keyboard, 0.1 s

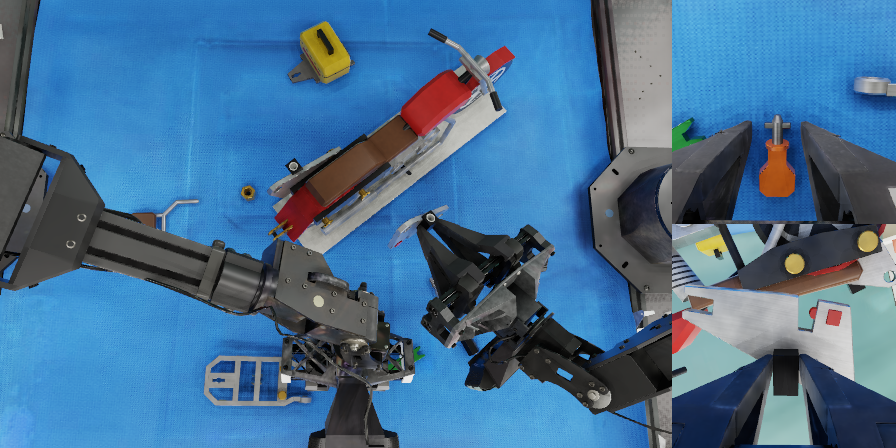R 122 513 90, -62 35 70, -78 -28 -55, 14. L 34 660 -72, -2 94 -35, -100 -2 1, 26. Camera 675, 4 98 19, 100 -4 0

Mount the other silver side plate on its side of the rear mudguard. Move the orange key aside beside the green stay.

R> x14 L> d1 w1
